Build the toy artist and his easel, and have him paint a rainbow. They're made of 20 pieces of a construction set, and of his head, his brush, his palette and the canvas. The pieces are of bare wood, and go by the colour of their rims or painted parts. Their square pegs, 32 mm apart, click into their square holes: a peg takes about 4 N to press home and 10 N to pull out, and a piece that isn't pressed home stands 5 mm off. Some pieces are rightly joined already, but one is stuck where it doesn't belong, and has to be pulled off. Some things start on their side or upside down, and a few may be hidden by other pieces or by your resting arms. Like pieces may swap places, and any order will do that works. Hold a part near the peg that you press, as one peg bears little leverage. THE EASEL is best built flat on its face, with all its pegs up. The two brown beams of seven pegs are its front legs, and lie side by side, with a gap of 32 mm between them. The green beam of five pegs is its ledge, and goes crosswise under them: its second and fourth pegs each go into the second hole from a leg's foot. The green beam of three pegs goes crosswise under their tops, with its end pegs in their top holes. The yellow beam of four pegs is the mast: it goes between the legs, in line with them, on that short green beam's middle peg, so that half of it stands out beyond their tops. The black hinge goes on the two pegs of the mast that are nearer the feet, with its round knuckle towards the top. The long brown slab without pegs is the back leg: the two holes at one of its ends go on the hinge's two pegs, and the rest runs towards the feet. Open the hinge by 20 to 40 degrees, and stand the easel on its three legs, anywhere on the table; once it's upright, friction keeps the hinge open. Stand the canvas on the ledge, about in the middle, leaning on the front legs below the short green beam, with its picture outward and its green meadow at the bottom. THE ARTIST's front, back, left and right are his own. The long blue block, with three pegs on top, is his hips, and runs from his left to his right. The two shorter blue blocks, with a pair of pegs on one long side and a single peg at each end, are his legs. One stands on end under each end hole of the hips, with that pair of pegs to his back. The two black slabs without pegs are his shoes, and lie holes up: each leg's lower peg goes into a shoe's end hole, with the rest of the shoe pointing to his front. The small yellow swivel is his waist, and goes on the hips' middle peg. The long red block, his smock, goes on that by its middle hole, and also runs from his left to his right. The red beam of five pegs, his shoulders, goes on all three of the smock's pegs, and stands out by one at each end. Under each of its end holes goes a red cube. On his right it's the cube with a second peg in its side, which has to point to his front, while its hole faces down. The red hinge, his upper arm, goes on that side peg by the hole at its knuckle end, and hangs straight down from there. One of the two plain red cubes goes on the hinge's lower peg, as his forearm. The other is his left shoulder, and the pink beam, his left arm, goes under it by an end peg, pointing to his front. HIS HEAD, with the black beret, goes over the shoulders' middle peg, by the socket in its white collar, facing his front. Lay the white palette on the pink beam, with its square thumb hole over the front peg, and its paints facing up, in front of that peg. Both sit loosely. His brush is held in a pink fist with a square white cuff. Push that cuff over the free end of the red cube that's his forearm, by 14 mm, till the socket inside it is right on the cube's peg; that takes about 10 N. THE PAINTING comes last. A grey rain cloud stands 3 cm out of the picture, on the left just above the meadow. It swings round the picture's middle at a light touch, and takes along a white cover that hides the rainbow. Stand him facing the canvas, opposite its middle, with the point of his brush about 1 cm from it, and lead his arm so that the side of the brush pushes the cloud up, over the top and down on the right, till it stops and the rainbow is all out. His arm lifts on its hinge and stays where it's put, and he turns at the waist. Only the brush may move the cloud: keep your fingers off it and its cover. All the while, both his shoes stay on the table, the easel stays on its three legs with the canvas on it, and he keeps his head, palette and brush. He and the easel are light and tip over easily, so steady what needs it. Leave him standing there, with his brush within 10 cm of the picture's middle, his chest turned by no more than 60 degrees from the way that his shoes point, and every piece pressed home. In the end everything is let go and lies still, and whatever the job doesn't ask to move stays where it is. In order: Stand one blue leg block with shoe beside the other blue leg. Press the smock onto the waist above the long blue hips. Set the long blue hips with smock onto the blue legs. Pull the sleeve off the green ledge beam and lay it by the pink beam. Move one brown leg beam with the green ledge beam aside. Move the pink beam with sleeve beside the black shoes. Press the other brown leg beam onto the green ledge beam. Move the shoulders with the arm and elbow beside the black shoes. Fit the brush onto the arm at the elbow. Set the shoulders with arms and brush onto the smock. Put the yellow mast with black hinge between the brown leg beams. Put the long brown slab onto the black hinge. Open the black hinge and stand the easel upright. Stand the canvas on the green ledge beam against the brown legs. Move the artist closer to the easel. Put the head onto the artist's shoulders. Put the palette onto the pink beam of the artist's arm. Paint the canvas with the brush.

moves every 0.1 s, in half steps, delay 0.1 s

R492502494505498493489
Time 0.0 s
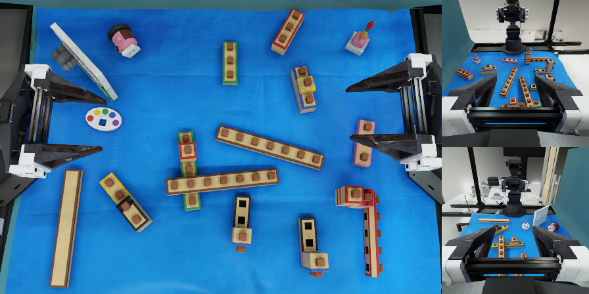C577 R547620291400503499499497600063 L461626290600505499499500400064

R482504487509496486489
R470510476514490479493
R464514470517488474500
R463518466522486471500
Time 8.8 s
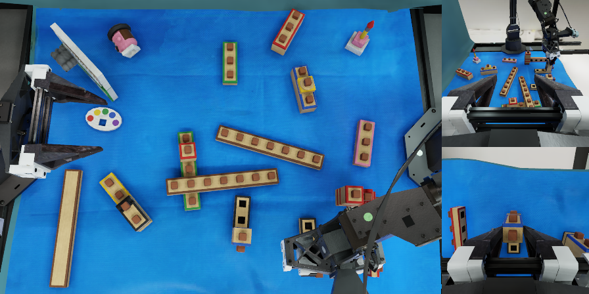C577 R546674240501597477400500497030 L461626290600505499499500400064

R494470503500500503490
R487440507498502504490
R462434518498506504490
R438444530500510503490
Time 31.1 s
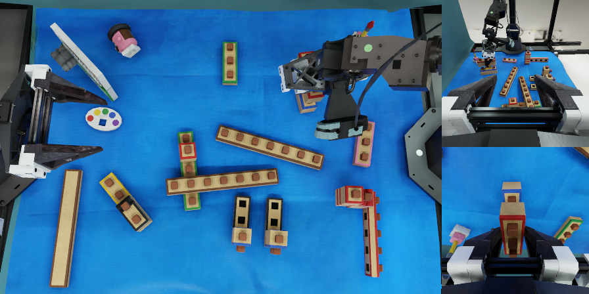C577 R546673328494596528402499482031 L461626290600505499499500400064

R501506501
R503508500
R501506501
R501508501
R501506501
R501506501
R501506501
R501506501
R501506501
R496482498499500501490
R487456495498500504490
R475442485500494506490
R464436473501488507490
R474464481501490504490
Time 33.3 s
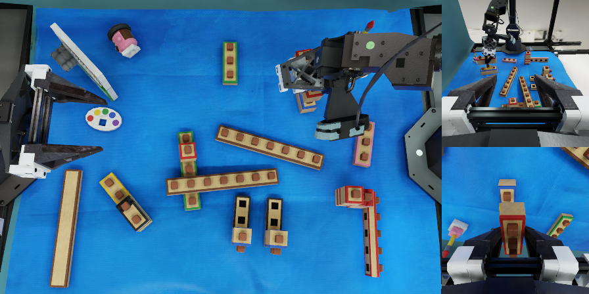C577 R544669327493596528402499480031 L461626290600505499499500400064

R500500497
hold
hold
R499498499
R499500499
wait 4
R504506502
R507516502499500499490
R506514503
R507514505
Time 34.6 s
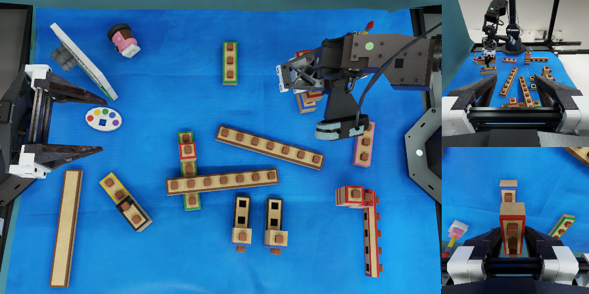C577 R544670327494596528402500480031 L461626290600505499499500400064

R510516505
R510514502
R507514502501502499490
R508516503
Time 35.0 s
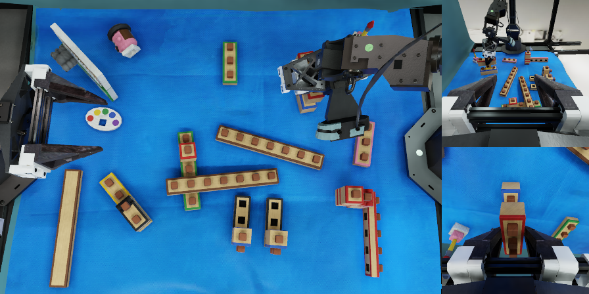C577 R546672327494596528402500481031 L461626290600505499499500400064

R508514500
R507510502
R504512499
R501508499
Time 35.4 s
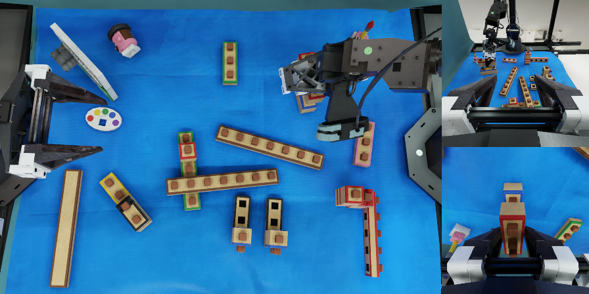C577 R546674327495596529402500481031 L461626290600505499499500400064

R500504497
hold
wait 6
R504506499497500497490
R509508498497500494490
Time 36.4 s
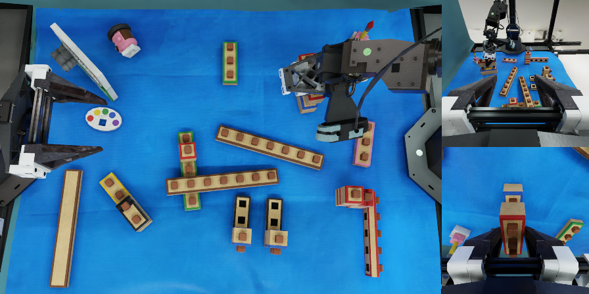C577 R546675327495596529402500481031 L461626290600505499499500400064

R511514498497500494490
R514522495496502493490
R514524495496502493490
R514524495497500494490
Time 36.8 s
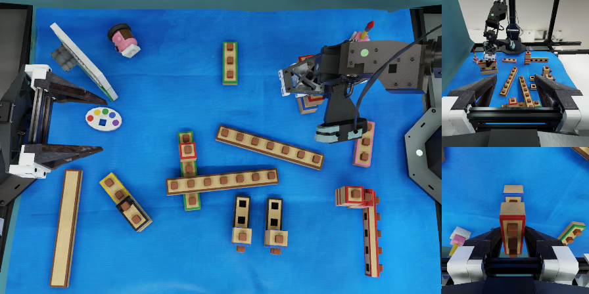C577 R547676327496596528402502482031 L461626290600505499499500400064

R513520496
R513520496
R498500504501500501490
R481480509502500509490
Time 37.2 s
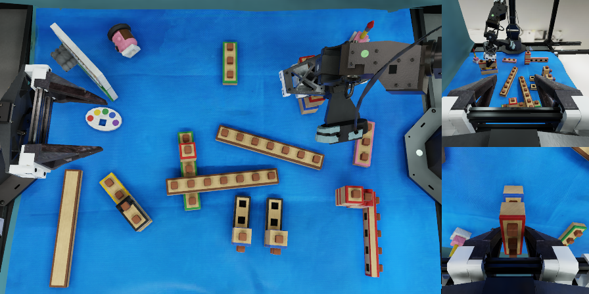C577 R547676327496596528402501481031 L461626290600505499499500400064

R486486505503498506490
R491494502
R493496501501498501490
R496496501500500500518
R496496501501500501518
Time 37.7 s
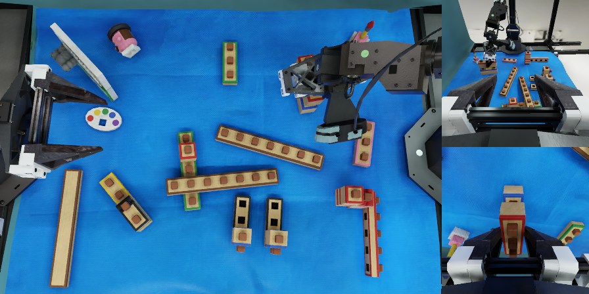C577 R547676327495596529402500481031 L461626290600505499499500400064

R496496501500500503515
R494496503
R496494501
R496496501
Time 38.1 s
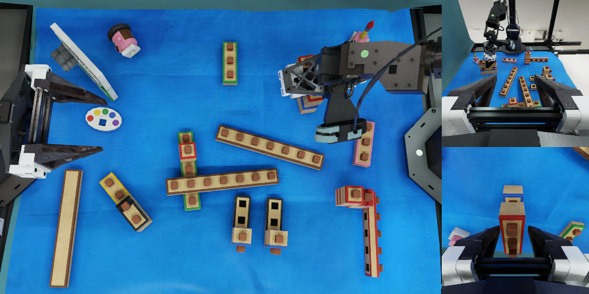C577 R546676327495596529402500481047 L461626290600505499499500400064

R496496501
R497496503
R497496503
R496494501
R497496500
R497496503
R499496501
R499496501
R497496500
R499496501
R499496501
R497496503
R496496501
R497496500
R497494503
R501500501500500500500
R504506502
R504510502500500497500
R503506503
R503500500
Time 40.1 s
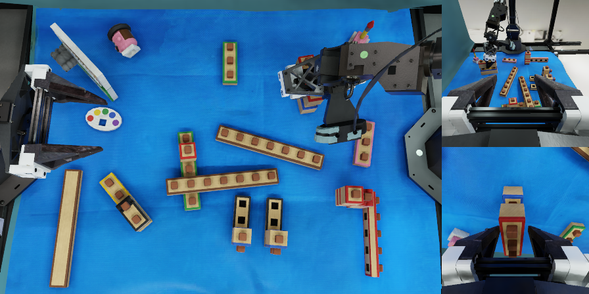C577 R547677327495596528402501481047 L461626290600505499499500400064

R501498501500500500460
R501496501501500501460
R499496501500500503467
R499498501501500501470
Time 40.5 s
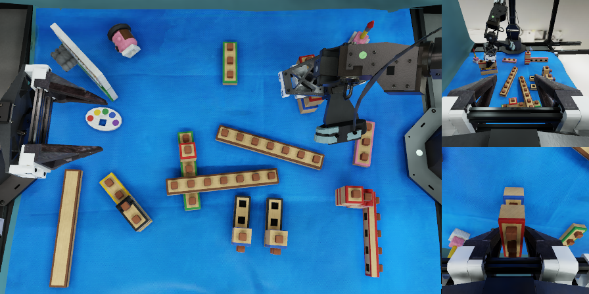C577 R547677327496596528402501481031 L461626290600505499499500400064

R500496500501500501470
R501498501500500500470
R501496501
hold
